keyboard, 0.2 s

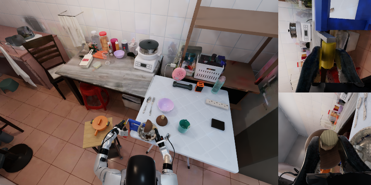R 106 916 411, -33 -23 91, 15 94 29, 25. L -136 921 472, 45 34 83, -11 94 -33, 20. Camera 1034, -1 76 65, 100 2 0

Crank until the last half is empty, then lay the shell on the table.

R> s1 x25 L> d1 f16 s4 x20
